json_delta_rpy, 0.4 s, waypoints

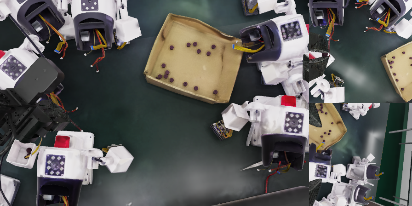R 378 -329 356, 78 22 -58, 28 -96 1, 95. L 339 229 246, 18 -26 -95, -82 -58 0, 7. Camera 169 44 996, 21 -4 -98, -16 -99 0

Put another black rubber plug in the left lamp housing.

{"left": {"position": {"x": -34.0, "y": 63.3, "z": 0.1}, "rotation": {"roll": 0.8, "pitch": 0.6, "yaw": 1.7}, "grip": 0.04}}
